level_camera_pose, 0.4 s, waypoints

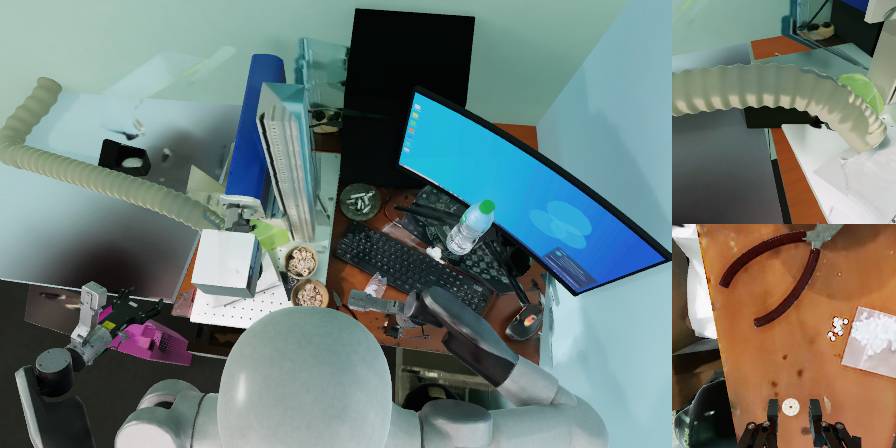R 148 1191 192, -22 97 6, 27 0 96, 25. L -454 1082 232, 35 60 72, 90 -2 -43, 69. Camera 1204, 1 93 37, 100 -1 0
R537798298478597506527500596025 L386771308535560572590498457069

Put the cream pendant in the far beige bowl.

R537801297478597506527500596024
